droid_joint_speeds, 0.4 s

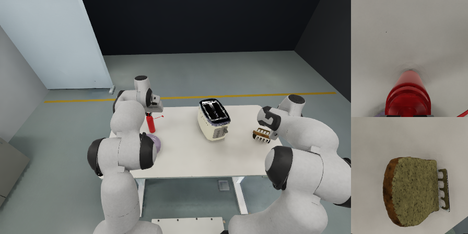R joints -14 6 -12 -121 1 136 -41, 534 -508 173, 15 -9 -98, 85 -49 17, 78. L joints -4 23 5 -93 -2 115 51, 666 256 176, -1 -1 -100, -6 -100 1, 9. Camera -83 61 961, 68 2 -74, 0 -100 -2

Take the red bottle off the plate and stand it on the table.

[0.00, 0.00, 0.00, 0.00, 0.00, 0.00, 0.00, 0.01, 0.00, 0.00, 0.00, 0.01, 0.00, 0.00, 0.00, 0.44]
